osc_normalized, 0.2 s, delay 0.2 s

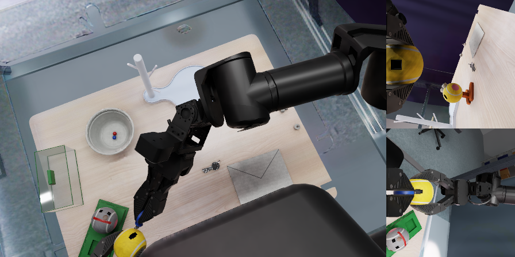R 165 117 252, -55 68 -48, 83 50 -24, 5. L 118 167 204, 47 -86 -19, 83 50 -24, 57. Camera 146 8 904, 23 -10 -97, -38 -92 0

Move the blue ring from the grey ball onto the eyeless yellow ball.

[-0.019, 0.025, 0.010, -0.030, -0.017, 0.010, 1.00, 0.000, 0.000, 0.000, 0.000, 0.000, 0.000, 0.26]
